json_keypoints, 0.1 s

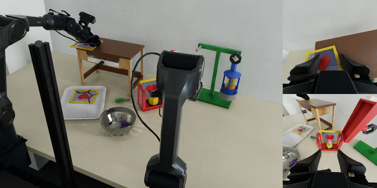R 407 -130 135, 58 62 -53, 73 -69 -1, 49. L 540 287 216, 78 2 -63, -11 -98 -16, 60. Camera -442 -448 706, 75 37 -54, 44 -90 0
{"right": {"points": [337.6, -204.0, 199.2, 381.8, -106.1, 135.6, 432.1, -153.5, 135.2]}, "left": {"points": [446.4, 284.3, 291.5, 535.3, 247.7, 209.4, 543.9, 325.9, 222.5]}}

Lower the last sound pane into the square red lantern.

{"right": {"points": [337.6, -204.0, 199.2, 381.6, -105.8, 135.6, 432.4, -153.7, 135.1]}, "left": {"points": [445.0, 285.0, 290.0, 532.5, 248.7, 206.2, 541.2, 327.0, 219.4]}}
